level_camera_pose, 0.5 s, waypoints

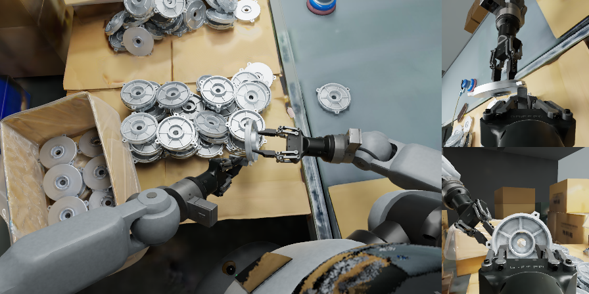R 92 743 324, -99 0 10, 10 0 99, 49. L 51 750 270, 60 56 57, -3 73 -69, 19. Camera 983, 0 92 38, 100 0 0
R523686331401500510510500599049 L513688318560556557497573431019

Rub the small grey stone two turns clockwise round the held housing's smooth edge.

R523685331401500510510500599005 L517699326560556556497572431000
